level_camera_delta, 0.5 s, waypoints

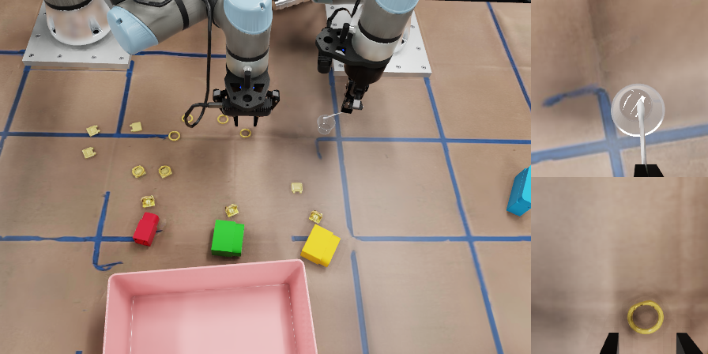R 1 769 576, 0 100 1, -100 0 -3, 35. L 215 719 580, -3 100 0, 15 0 99, 2. Camera 804, 5 87 49, 100 -6 0

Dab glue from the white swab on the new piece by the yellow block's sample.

R500519489500500500501 L500530500500501499498
